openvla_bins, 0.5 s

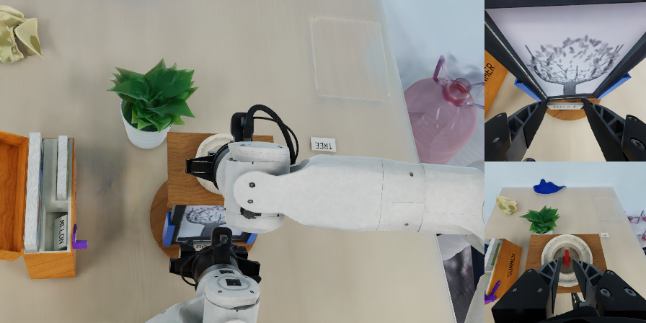R -24 6 1013, -17 -11 98, 98 5 18, 19. L -61 150 1130, -16 -28 95, 98 7 18, 55. Camera 1170, 19 -46 -87

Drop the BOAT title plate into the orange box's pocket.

128 128 128 128 128 128 65 75 109 73 98 158 185 45
